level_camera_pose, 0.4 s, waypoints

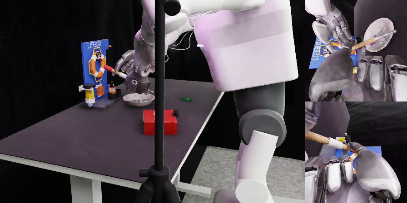R -167 228 1238, -50 35 -79, 26 -81 -53, 9, tips -44 -87 190, -44 -106 193, -28 -78 95, -8 -81 90, 11 -88 80. L -75 270 1223, 6 26 96, -24 94 -24, 26, tips -49 81 190, -47 116 190, -28 84 91, -7 86 85, 10 93 75. Camera 391, 0 28 96, 100 0 0
R458557559450535421526419447009t500500500i500500500m500500500r500500500l500500500 L481567556506526596476594476026t500500500i500500500m500500500r500500500l500500500

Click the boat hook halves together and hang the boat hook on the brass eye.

R458557559450535421526419447000t500501500 L477562548505525597481595477029
